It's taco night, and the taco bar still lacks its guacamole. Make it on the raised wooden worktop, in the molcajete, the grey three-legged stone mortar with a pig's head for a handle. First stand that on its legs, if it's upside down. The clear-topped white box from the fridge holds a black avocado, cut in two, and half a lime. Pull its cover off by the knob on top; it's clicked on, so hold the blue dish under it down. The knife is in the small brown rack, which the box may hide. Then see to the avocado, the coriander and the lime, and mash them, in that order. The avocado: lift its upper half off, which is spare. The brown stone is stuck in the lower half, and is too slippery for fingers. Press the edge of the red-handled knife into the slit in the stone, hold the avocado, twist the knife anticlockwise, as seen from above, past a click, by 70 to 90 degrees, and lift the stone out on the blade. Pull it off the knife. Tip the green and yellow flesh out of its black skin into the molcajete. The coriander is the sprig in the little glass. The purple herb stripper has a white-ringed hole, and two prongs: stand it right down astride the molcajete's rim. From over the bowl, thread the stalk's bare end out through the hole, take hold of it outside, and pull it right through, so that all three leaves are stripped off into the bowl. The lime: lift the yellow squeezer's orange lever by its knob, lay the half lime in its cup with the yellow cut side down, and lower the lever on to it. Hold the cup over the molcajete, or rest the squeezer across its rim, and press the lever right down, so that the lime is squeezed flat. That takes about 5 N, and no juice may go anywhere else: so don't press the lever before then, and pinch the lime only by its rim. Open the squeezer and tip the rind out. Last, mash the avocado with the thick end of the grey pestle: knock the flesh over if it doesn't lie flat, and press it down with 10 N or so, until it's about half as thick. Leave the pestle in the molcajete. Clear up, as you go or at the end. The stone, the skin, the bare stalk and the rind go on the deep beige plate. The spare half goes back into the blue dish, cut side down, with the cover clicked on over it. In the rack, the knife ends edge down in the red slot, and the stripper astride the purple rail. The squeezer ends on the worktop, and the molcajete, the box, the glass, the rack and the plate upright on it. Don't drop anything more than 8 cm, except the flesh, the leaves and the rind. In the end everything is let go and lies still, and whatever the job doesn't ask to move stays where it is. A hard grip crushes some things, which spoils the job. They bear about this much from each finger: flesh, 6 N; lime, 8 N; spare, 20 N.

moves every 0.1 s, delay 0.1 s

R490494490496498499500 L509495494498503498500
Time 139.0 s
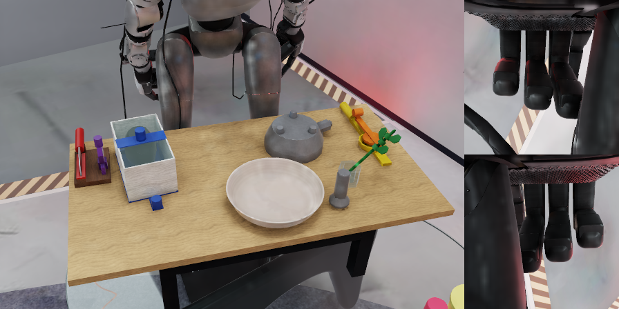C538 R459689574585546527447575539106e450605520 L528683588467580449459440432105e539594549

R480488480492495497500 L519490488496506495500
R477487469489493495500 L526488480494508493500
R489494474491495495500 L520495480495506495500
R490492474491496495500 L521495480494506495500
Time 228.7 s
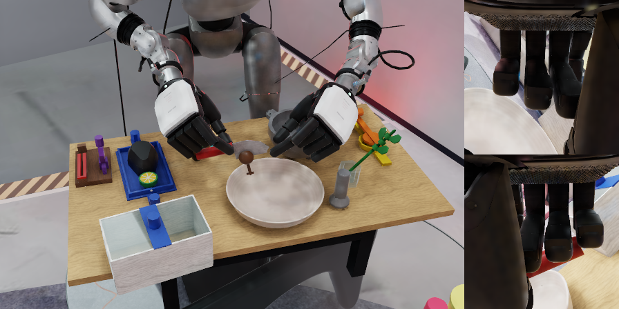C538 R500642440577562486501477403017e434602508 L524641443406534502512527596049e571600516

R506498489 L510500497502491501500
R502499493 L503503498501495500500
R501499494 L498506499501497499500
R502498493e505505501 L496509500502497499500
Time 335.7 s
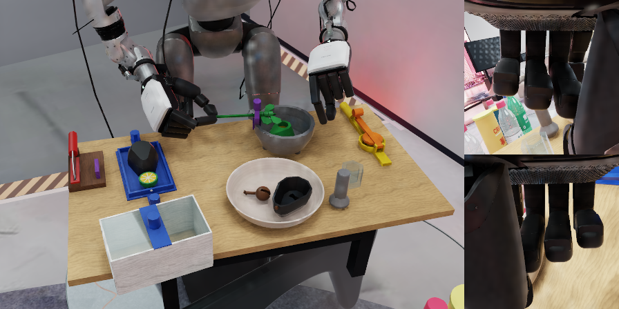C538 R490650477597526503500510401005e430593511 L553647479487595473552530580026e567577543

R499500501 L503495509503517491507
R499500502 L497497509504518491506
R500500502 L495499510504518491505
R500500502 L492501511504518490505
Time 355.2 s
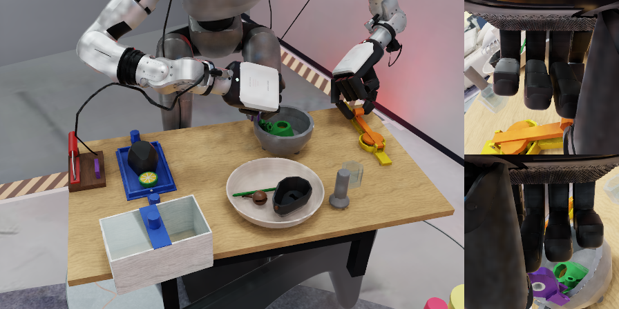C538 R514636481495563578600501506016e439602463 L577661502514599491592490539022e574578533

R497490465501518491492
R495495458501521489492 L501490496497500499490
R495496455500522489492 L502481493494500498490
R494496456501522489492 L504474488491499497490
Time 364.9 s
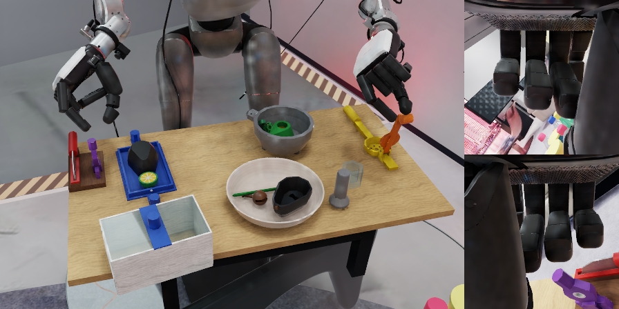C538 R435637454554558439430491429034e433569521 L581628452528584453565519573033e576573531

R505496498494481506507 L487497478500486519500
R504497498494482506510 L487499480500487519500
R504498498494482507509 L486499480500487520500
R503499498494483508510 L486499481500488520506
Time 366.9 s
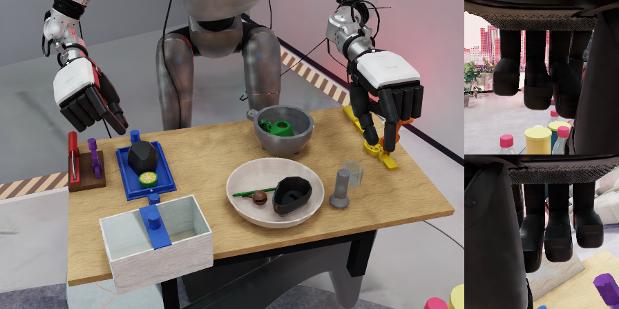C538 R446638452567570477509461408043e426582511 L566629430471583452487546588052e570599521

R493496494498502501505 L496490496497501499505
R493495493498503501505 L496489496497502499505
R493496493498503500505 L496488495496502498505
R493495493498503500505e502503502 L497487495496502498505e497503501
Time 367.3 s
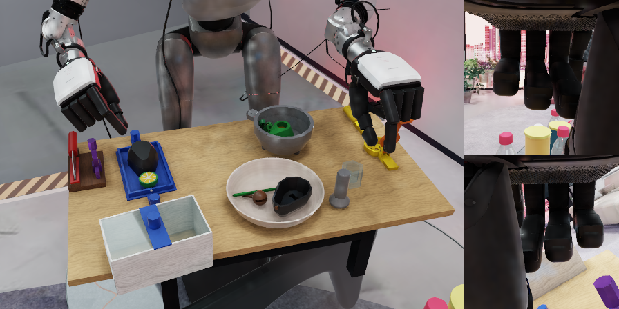C538 R446638452567571478511460409043e426582511 L566629430470582452485546588052e570600521

R494496495498502500505 L499489496496501498505
R496497497498502500505 L499492497497501498505
R498499498499501500505 L500496499499501499505
R500500499500500500505 L500499500500500500505
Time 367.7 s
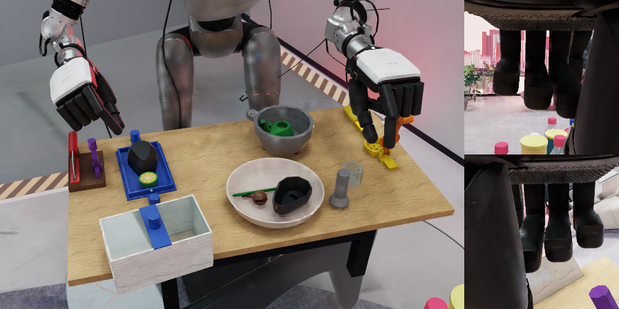C538 R444637451566571475510459409043e427583511 L565627428470581450487549586052e569601521

R500500500500500500505 L500500500500500500505
R500500499500500500505 L500502500500500500505
R500500500500500500505 L500501500500500500505
R500500500500500500505 L500501500500500500505
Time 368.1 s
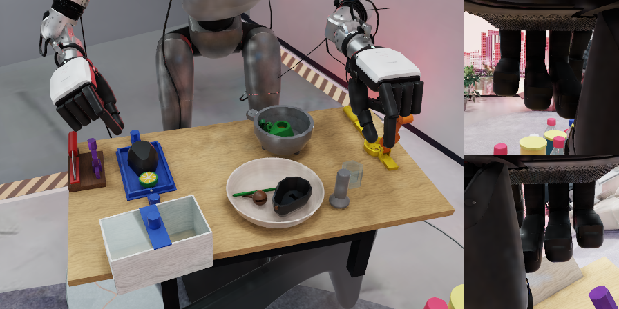C538 R444637451566571475509459409043e427583511 L565626428470581450487549586052e569601521

R500500500500500500505 L501501500500499500505
R500500500500500500505 L501500500500500500505
R503502500498495504505 L495500497500499508505
R505503499496489508505 L489500494499498516505
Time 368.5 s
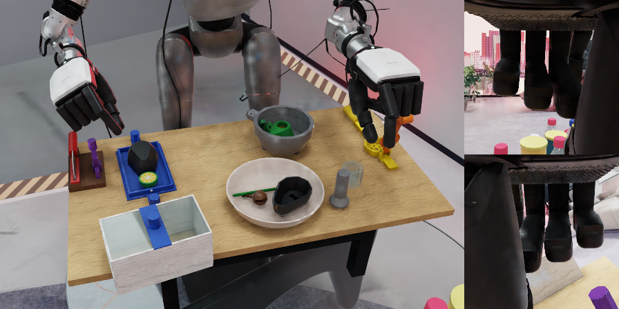C538 R445637450566571475510458410043e427583511 L565626428470581449487549586052e568601521

R507506499496485512505 L485501494499498523505
R507506499496484513505 L483502495499500524505
R507506498496484513505 L481501497499502524505
R508506497495483513500 L480501499499504524505
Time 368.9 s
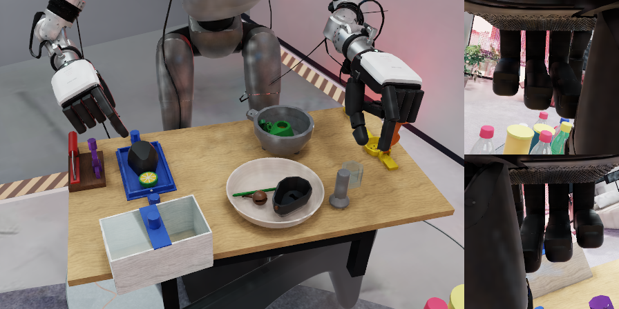C538 R447639450559579483532457415043e425583508 L560627426451569447472545585052e566604521

R508507497495484513500 L480501503500506524505
R507507497495484513500 L480501506502507524505
R507507497496484513500 L478501509503509523505
R508507496496484514500 L477501512504511523505
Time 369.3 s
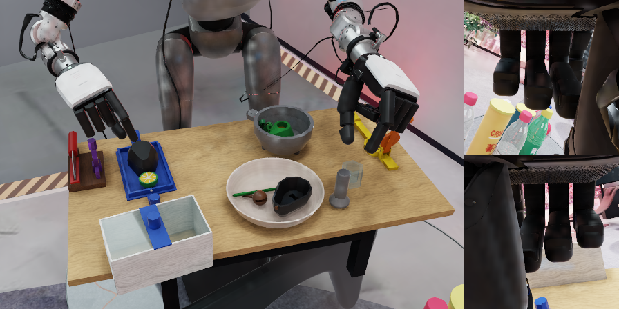C538 R449642449550586489553460425043e424583505 L554627428432554452467536587052e564604523

R508507496496485514500 L476502516506513522505
R507508497497485515500 L477501518507514521505
R507508497497484515500 L477501521509515519505
R507508497497484515500 L478501523510516518505
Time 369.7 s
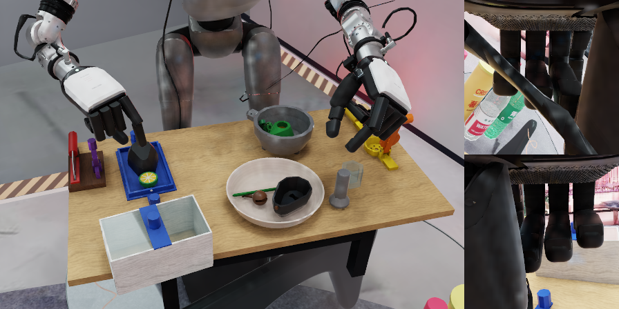C538 R452644448537593494571468438043e423581502 L548629434415541467473521594052e565602526

R507509496497484515500 L479501525511516516505
R506510496497485515500 L480501527512516515505
R506511496498485515500 L480502528513516514505
R506511496498485515500 L481502529514516513505
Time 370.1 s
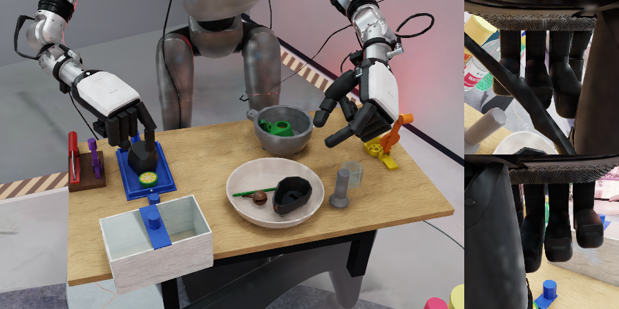C538 R454648448521598498586480452043e422580499 L542631443406531489490504599052e568599526

R507511495499485515500 L481502530516516512505
R507512495499485515500 L482501530516516511505
R507512495499487514500 L482501528516514509505
R506511495499488512500 L484502525515512508505
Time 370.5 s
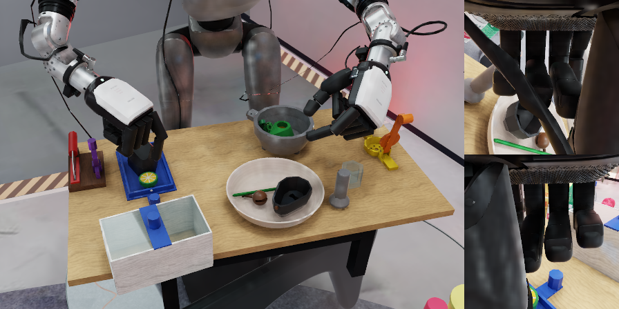C538 R456651447506600500594495466043e421580495 L538633452403524509506488599052e571597524

R505509497499490509500 L486501521512509507505
R503506498499494506500 L491499513508505506505
R503505499499495505500 L492498511507504506505
R504504498499495504500 L492498510507504505505
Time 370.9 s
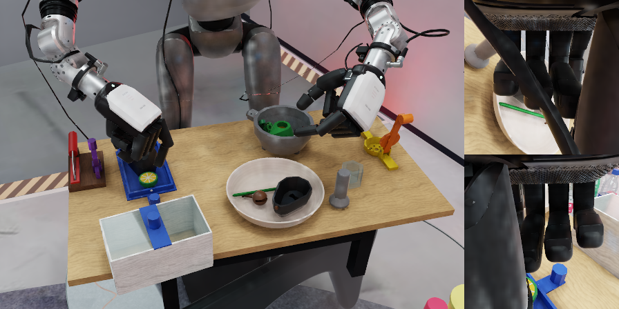C538 R457655447495600500597505475043e421580491 L535634458404519522517475595053e573595522

R504505498500495504500 L492498510506505505505
R504504497499495504500 L493498509506504505505
R504504497499495504500 L493497508506504505505
R504503498499495504500 L493497508505503505505
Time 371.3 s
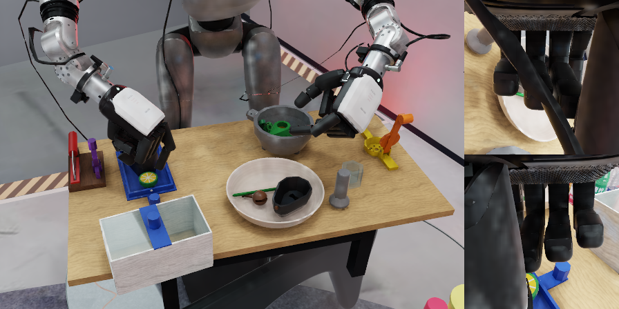C538 R457656447490600501597510480043e421580490 L534635461405516528522470593053e574595521

R504503498499495504500 L493497509505503505505
R503502498499497502500 L494497506504502505505
R503501497 L495496504503501504505
R502500498 L496495501502500504505
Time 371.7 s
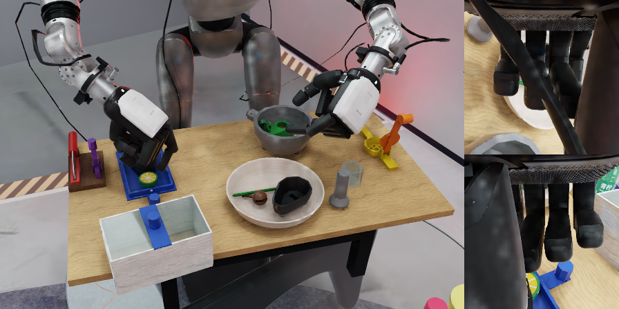C538 R458657447487599500598513483043e421580488 L533636463406514532526467591053e574594520

R502500497 L496494501501500504505
R502499497 L495494501501500504505
R501500497 L496494501501500504505
R501500498 L497496500501500503500
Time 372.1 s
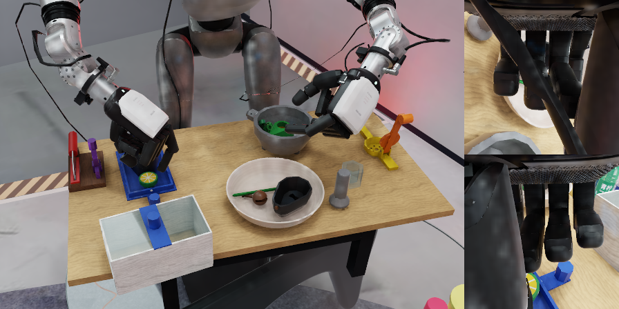C538 R458657447487599500598513484043e421580488 L533635463406513532526466590053e574594519

L498497500
hold
hold
hold
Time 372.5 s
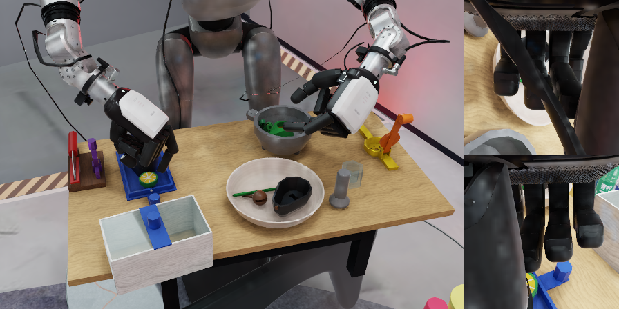C538 R458657446487599499598513484043e421580488 L532634463406510532527466590053e574594519

hold
R501505499
R500510499
R499509500
R496511501500500499500
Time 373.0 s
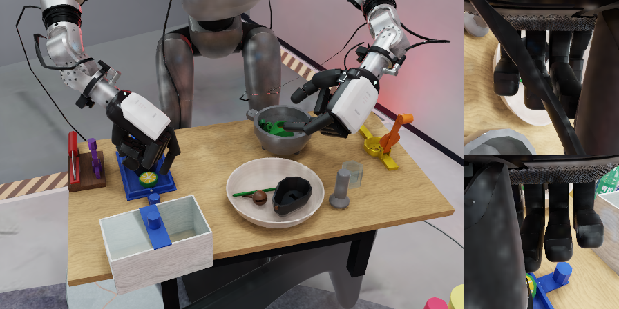C538 R459659446487599499598512485044e421581487 L532634463406510532527466590053e574594519

R497510500
R497511500
R497511501
R498510501501501500500
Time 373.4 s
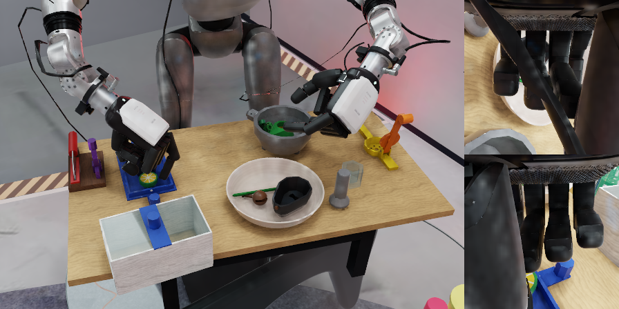C538 R459662445489599498598511485044e422583486 L532634463406510532527466590053e574594519

R497510500500501499500
R497509501
R497507502500500500489
R498504502501500500489
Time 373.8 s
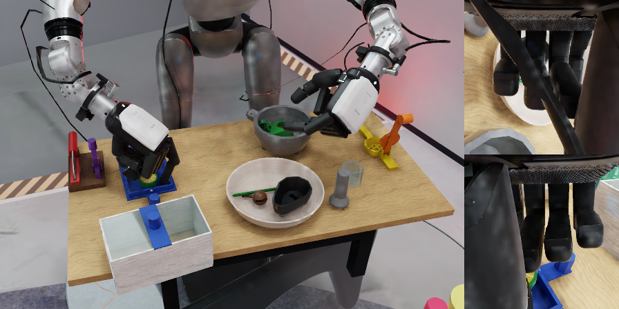C538 R459664445490599498598509485044e422585485 L532634463406510532527466590053e574594519

R498502502
R498501501
hold
hold
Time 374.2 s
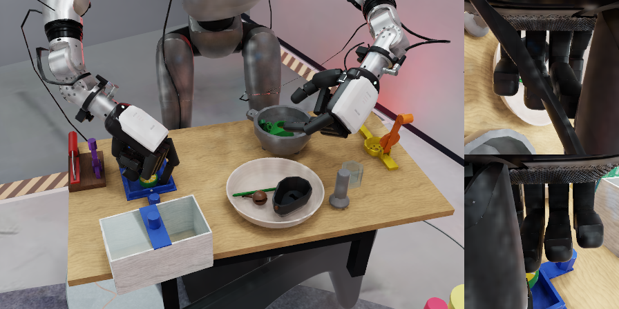C538 R458665445490600498598509485042e422585485 L532634463406510532527466590053e574594519

hold
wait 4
R500500500500500500495
R500500500500500500495
hold
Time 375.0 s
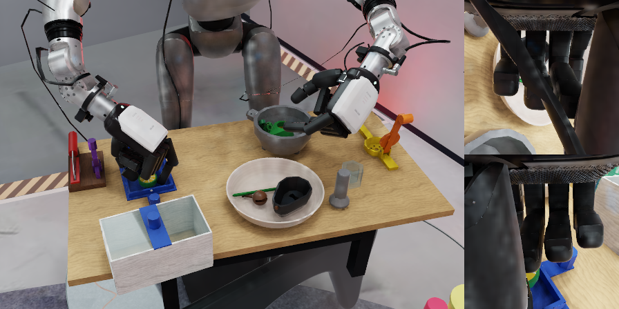C538 R458665446490600498598509485039e422585485 L532634463406510532527466590053e574594519

hold
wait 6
R500494500
R501488500
R502482498
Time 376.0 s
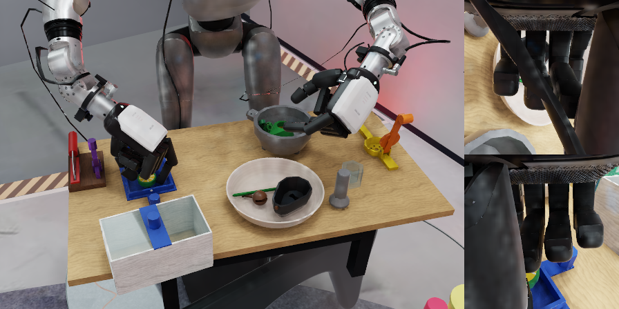C538 R457664446489599499598511485038e422584486 L532634463406510532527466590053e574594519

R504480496
R504485495
R504491495
R503496497
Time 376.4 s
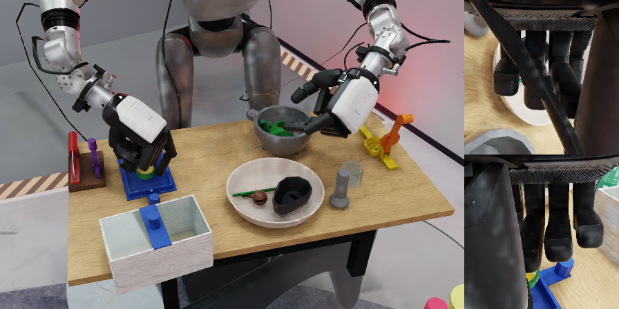C538 R458660446489599499598510485038e421581486 L532634463406510532527466590053e574594519

R502498498
R502498498
hold
hold
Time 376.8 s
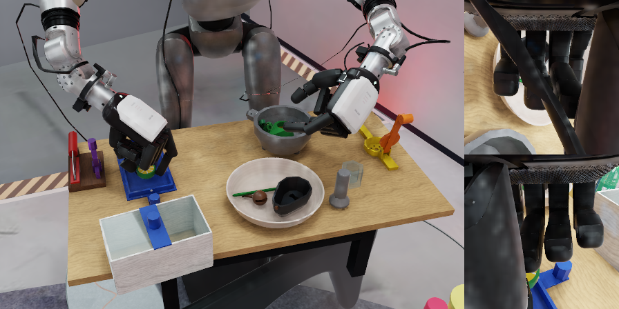C538 R458659446490599498598510485038e421581487 L532634463406510532527466590053e574594519

hold
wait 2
R512494503502503494500 L492500499
R525488505504507487500 L485500497502501500500
R534484506506509482500 L479502496503501499500
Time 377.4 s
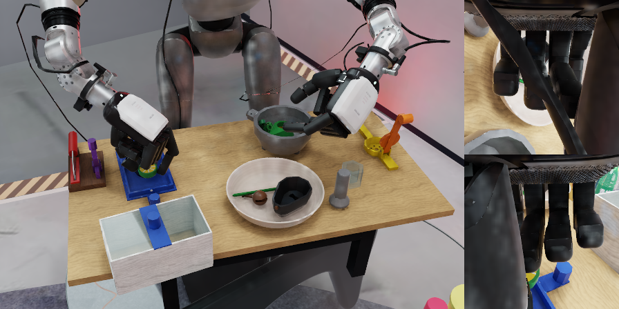C538 R460658446493600500598506482038e421582487 L531634462406510532527466590053e574594519

R536485506507509480500 L477505497504501499500
R534487508507509480500 L478509499504501499500
R533489509508509480500 L478511498504501498500
R531490509508509480500 L479512498504501498500
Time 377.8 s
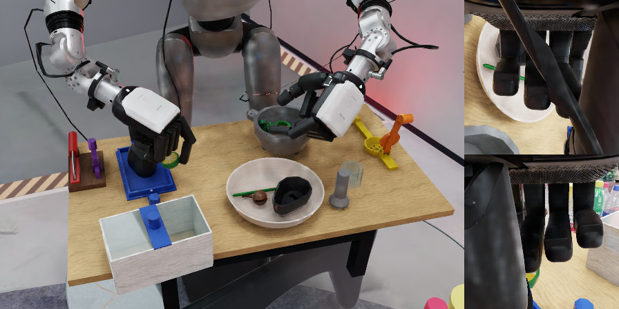C538 R471653447516599506595487471038e422584489 L524635460406509533528463589053e574596515

R530490508507509480500 L479513499504501498500
R526492508507510480500 L480514499504501498500
R525493508507509480500 L480514499503501498500
R523494508508509480500 L480515499503502498500
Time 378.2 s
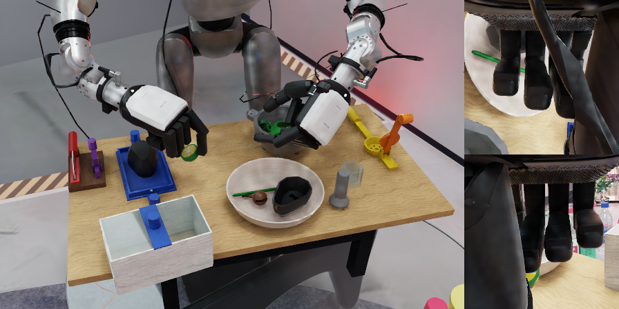C538 R481650448539592509585468458038e423589492 L517638459406509534528459587053e572600510

R522494510508509480500 L481515499503502498500
R520495510508509480500 L481516499503502498500
R519496509508508480500 L483518498503501498500
R512498508506504487500 L489513500
